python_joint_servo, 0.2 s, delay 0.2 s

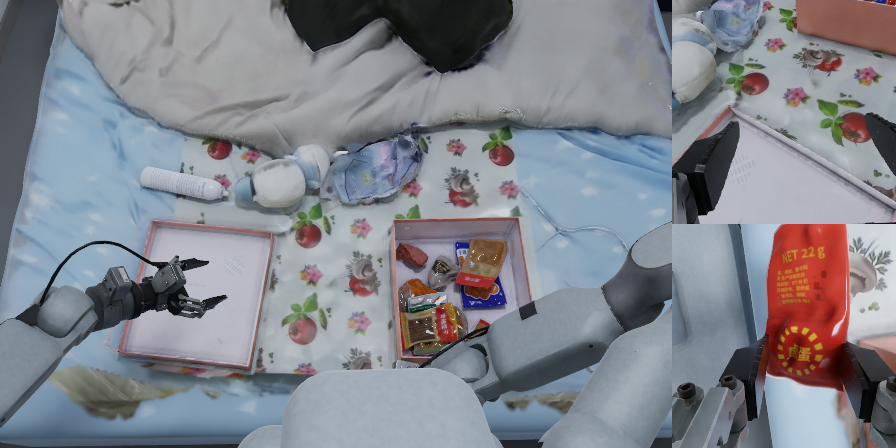R joints 29 50 -115 133 76 -32 25, 185 -74 140, 5 24 -97, 99 -12 2, 44. L joints -26 -2 95 -102 -56 -8 34, 400 269 241, 39 -68 -63, -87 -49 -1, 77. Camera 27 32 1365, 40 0 -92, -1 -100 -1
right.servo_j([0.502, 0.878, -2.004, 2.321, 1.324, -0.564, 0.430])
right.gripper.move(0.044)
left.servo_j([-0.452, -0.041, 1.663, -1.782, -0.972, -0.140, 0.585])
left.gripper.move(0.077)

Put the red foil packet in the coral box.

right.servo_j([0.926, 0.805, -2.199, 2.283, 1.127, -0.572, -0.045])
right.gripper.move(0.039)
left.gripper.move(0.078)
